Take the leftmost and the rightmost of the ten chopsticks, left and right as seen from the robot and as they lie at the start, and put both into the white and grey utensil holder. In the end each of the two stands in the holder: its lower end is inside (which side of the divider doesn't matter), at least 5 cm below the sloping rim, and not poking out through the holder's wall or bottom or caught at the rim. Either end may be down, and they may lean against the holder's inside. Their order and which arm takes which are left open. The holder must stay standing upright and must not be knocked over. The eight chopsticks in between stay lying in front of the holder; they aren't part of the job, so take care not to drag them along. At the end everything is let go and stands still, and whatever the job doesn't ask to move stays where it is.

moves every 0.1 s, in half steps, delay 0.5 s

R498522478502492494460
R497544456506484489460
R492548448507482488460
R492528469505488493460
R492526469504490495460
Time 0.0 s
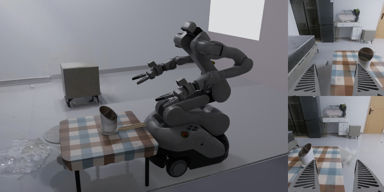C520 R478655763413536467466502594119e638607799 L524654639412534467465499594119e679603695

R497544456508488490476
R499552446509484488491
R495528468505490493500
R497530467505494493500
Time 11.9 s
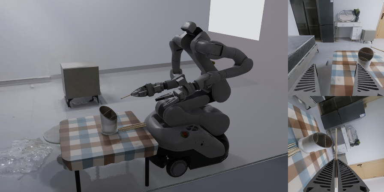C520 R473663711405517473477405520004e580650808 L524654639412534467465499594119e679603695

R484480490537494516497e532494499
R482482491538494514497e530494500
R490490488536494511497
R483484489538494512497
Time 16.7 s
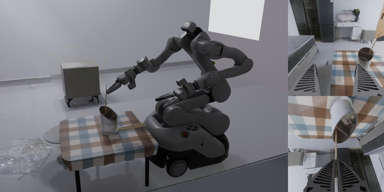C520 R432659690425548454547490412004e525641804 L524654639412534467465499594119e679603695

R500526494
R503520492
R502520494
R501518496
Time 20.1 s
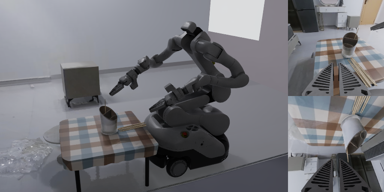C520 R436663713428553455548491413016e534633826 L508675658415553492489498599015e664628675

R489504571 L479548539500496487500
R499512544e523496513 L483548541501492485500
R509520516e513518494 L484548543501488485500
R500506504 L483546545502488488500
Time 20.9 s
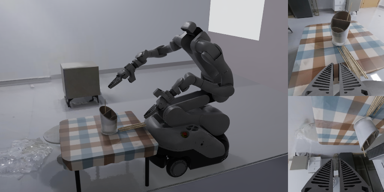C520 R432660735428554455548491413016e542619842 L500696678429569491487499599015e640646678

Re501512492 L493510514503494499500e486502516
R497496501e498506495 L495500502e495504492
R497496501e497502497 Le495506483
L499510508500494496500
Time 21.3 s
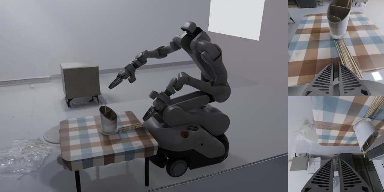C520 R432660735428553455548491413016e542620841 L499706687437576484476500597015e632649690

Re497504497 L500510506500494496500e488502508
Re497504497 L497502508e494504493
L499508508501496498500
Re497502497 L502510507e495500502
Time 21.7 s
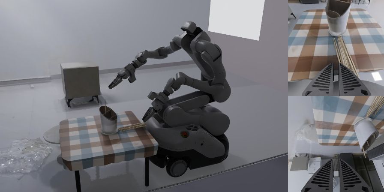C520 R432660735428553455547491412016e543621841 L498707690438577484474499596015e630649694

Re496502499 L499504508e496502492
L497506508501496498500
Re496502499 L498506506e492502499
L496506511501496498500
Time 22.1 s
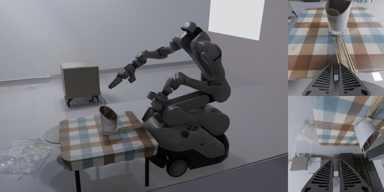C520 R432660735428554455548491412016e543622841 L498709691441578481470500595015e628649694

L497508509499496497500
Re496502499 L497504509e496502500
L498504506500496500500
L498506506
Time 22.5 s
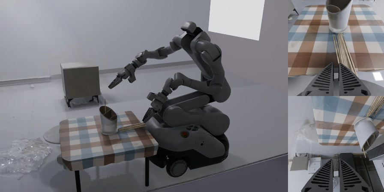C520 R432660735428553456547491412016e543622841 L498711693442579481468499595015e627650694

Re496502499 L500504506e498502495
L500504504501496498500
L498506506
Re496502499 L497502508e495502496
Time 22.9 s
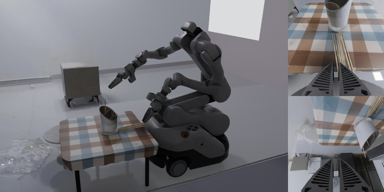C520 R432660735428553455548491412016e543622840 L498712694444580479465500594015e625650695

L498502506502498501500
L498504506501496498500
L498504506
L496498505
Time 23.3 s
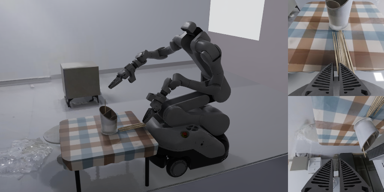C520 R432660735428553455548491412016e543622840 L498713695445581478464500593015e624650695

hold
hold
hold
L482512479
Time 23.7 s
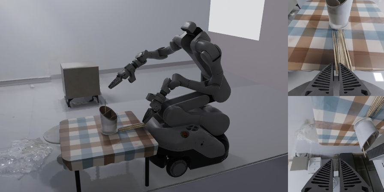C520 R432660735428553455548491412016e543622840 L498714696446581478462500593015e623650696

L467526456
L473520469
L488512491
L499516502
L500514500
L500512500
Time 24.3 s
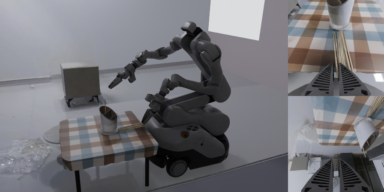C520 R432660735428553455548491412016e543622840 L496716693446581477461500592015e622651695

L500510500
L502508501
L510508497e511502483
L515508493e516500480
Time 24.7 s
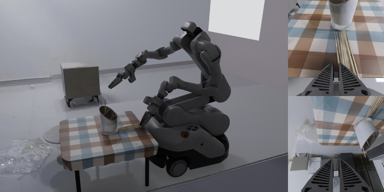C520 R432660735428553455548491412016e543622840 L494719690446581478462500592015e619652693

L518508485
L520508482
L520508482
L519508484
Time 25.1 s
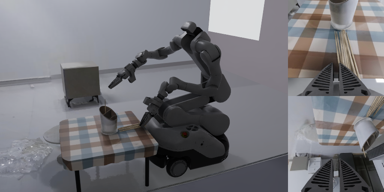C520 R432660735428553455548491412016e543622840 L494719690445581478461499592015e620652692

L515502488
L512496492
L501496498
L490496505500496500500
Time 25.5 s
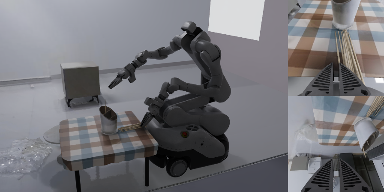C520 R432660735428553455548491412016e543622840 L495719688445581478462499592015e622652689

L485496507
L485494505502496501500
L487496501
L489498502500496500500
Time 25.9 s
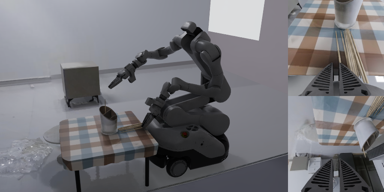C520 R432660735428553455548491412017e543622840 L497719686446581478462500592016e623652689

L490498503
L488496504499496502500
L491496501
L496498500
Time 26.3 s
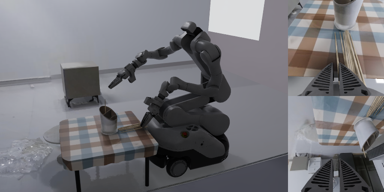C520 R432660735428553455548491412017e543622840 L494718688446581477460499592016e620652691

hold
hold
hold
hold
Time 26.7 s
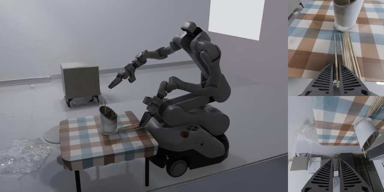C520 R432660735428553455547491412017e543622840 L493718688447581475458500591016e618652693

hold
L500502500500494500500
L497506501500490500500
L499512504501494498500
L501514503
L501512498
L501512498
L501510498
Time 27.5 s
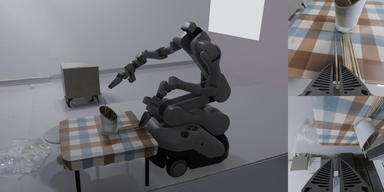C520 R432660735428553455547491412017e543622840 L492718688447581473455500589016e618652694

L501508498
L501504496
L503506497
L503506497
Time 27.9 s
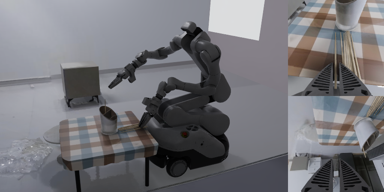C520 R432660735428553456547491412017e543622840 L492721689448581473453500589016e617652695

L503506497
L503506497500500500484
L503506497500500500484
L503504497
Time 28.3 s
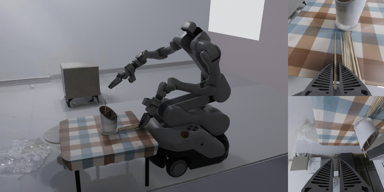C520 R432660735428553456547491412017e543622840 L492721689448581473453500589015e617652695

L503504497
L503504497
L508496495
L512488492
L515458493497500508496
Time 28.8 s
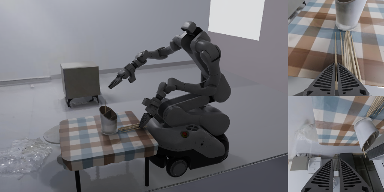C520 R432660735428553456547491412017e543622840 L492721689448581473453500588004e617652695

L521434491493500514496
L517458494495500509496
L510490495e514494507
Le505496510
L502500505
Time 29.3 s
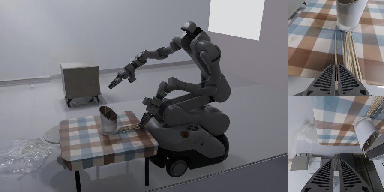C520 R432660735428553456547491412017e543622840 L493717687446580472453499588004e620651695

L501500503
hold
hold
L496478500487508506496
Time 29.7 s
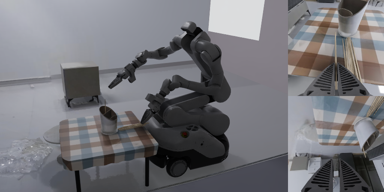C520 R432660735428553456547491412017e543622840 L495711686443576470453500588004e625650694

L492454497472516511496
L493446491464518510496
L493446489464516510496e511500476
L491446490464516512496e510500484
L492450499464516510496
L490452498463516508496
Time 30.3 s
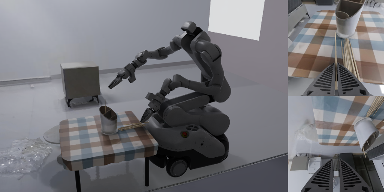C520 R432660735428553456547491412017e543622840 L495708687440573468457504590004e625650693

L488450491461514507496
L488452491462512505496e491504490
L488452493460512504496e491502497
L489458500463512503496
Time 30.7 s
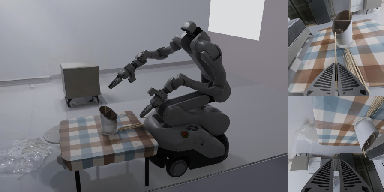C520 R432660735428553456547491412017e543622840 L493696686430559459467525591004e627651687

L488458498461512503496
L487454495459510502496
L486454493460508500496e479504499
L484454492460508500496e480504503
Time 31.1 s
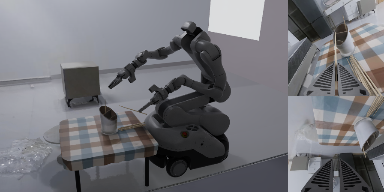C520 R432660735428553456547491412017e543622840 L490684686423541451474550582004e624652682

L487462501462508499496
L485460499461508496496
L482460496459508496496
L480458491459506496496e460504487
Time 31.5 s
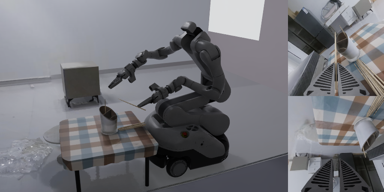C520 R432660735428553456547491412017e543622840 L488674685419525447479572566004e619653680

L480460491457504495496e471502498
L483468500460504492496
L482468498462506492496
L481472499463506491496
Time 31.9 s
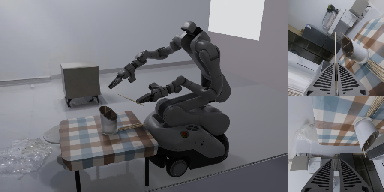C520 R432660735428553456547491412017e543622840 L485666686416512447484588546004e612654678

L481474499462506488496e500500496
L479476499462504488496e515500499
L479482505462506486496
L478486507464508482496
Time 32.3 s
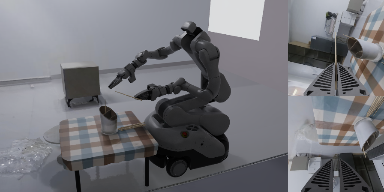C520 R432660735428553456547491412017e543622840 L482657685414500449489598518004e607655677

L477486504462508482496e542496501
L476484502464508482496e541496498
L478490509467508479496
L476486502465508479496
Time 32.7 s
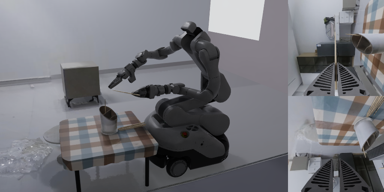C520 R432660735428553456547491412017e543622840 L478651684413494451496600494004e608654676

L475488499465508479496
L473488499465510479496
L471486498465510479496
L472484496465510479496
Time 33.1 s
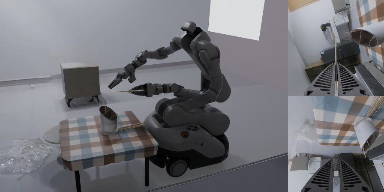C520 R432660735428553456547491412017e543622840 L473647684410492457507594468004e614654675

L470484495468512477496
L468486495468512476496
L468488495468514476496
L466488494468514476496
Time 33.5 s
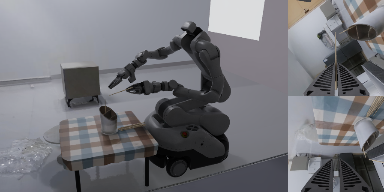C520 R432660735428553456547491412017e543622840 L467644683407497464520580443004e615653666

L467490492469514474496e462486454
L465490491471516474496e456484458
L464490493473518475496
L467490492475518476496
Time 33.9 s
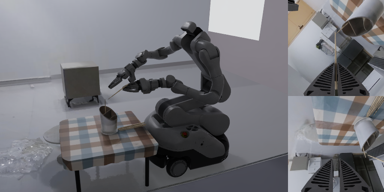C520 R432660735428553456547491412017e543622840 L461642682404507472526561426004e611651656

L471490492478514479496
L476490491482512485496
L484490496490506492496
L489494496492504493496e481504510
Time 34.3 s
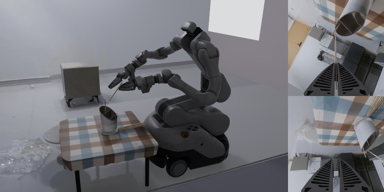C520 R432660735428553456547491412017e543622840 L454642680404521480527540413004e602648647

L488500498493506491496e483504513
L487502500495508492496
L487502500495508492496
L489502496493506491496
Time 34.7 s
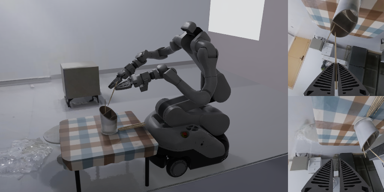C520 R432660735428553456547491412017e543622840 L450641678406530484524527407004e593644642

L489500496493504491496e476502513
L489498496494504493496e480504518
L495500502
hold
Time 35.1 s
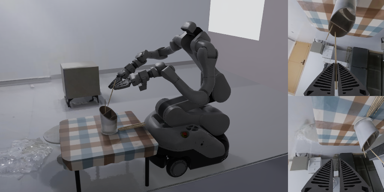C520 R432660735428553456547491412017e543622840 L448641678407535488521522405004e589644643

hold
hold
hold
hold
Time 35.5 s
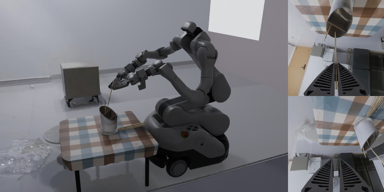C520 R432660735428553456547491412017e543622840 L446641677408538488520518404004e585644644

hold
hold
L472510490498502495496
L446518480497502490496
L441514476495502492496
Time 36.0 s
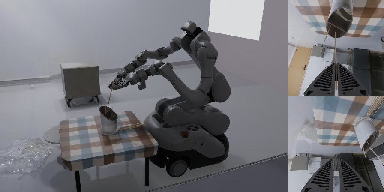C520 R432660735428553456547491412017e543622840 L446641677409539489520518403004e583643644

L459532491496502492496
L474556501496502492496e489500507
L482554504e497504509
L489558507500500494496
L490566503498500493496
L491562501498500495496
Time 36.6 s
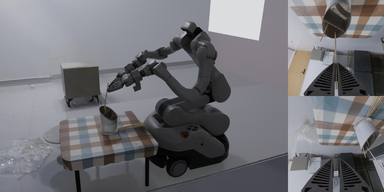C520 R432660735428553456547491412017e543622840 L437646674411544489519514403004e577641643

L492556497498500495496
L492550497500498494496
L492540497
L492528499501500498496
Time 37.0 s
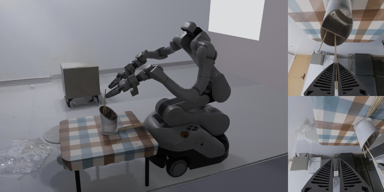C520 R432660735428553456547491412017e543622840 L434658676413548490518512402004e576641644

L494520498
L496516494499498497496
L497514497
L498512499
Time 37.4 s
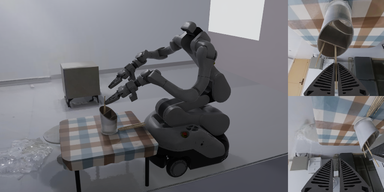C520 R432660735428553456547491412017e543622840 L432670676415552490518511402004e576641644

L499510497
L499512497
L499512497
L499512497499500497496
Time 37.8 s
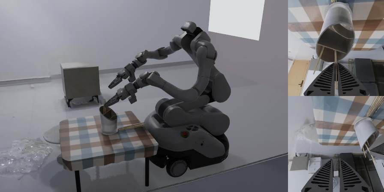C520 R432660735428553456547491412017e543622840 L432674676416554490519511402004e575641644

L500510496
L501504498500500500514
L500502500500500500514
L501500498500498500511
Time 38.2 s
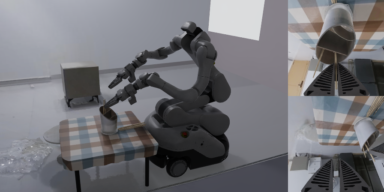C520 R432660735428553456547491412017e543622840 L431676676416554490519511402004e575641644

hold
hold
hold
hold
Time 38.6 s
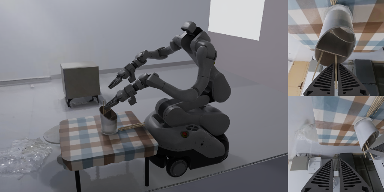C520 R432660735428553456547491412017e543622840 L431677676417554490519510402011e575641644

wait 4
L533476504
L566452505
L580446504
L579446499
L572440490
L566436484
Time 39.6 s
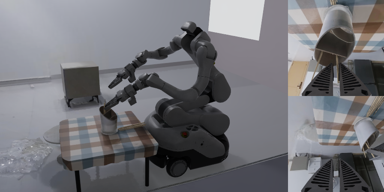C520 R432660735428553456547491412017e543622840 L433675676417554489520511403016e577642645

L537462492
L512490502
L503500503
hold
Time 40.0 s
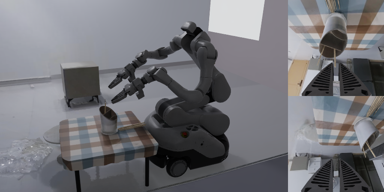C520 R432660735428553456547491412017e543622840 L449662674417554489520511403016e584644645

hold
hold
hold
hold
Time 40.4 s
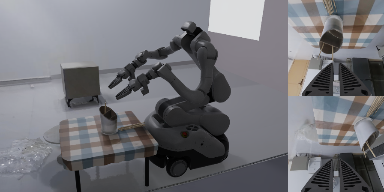C520 R432660735428553456547491412017e543622840 L453657673417554489520511403016e586645646

hold
hold
hold
hold
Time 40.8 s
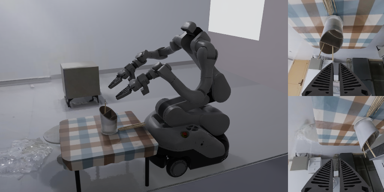C520 R432660735428553456547491412017e543622840 L453657673417554489520511402016e586645646

hold
hold
hold
hold
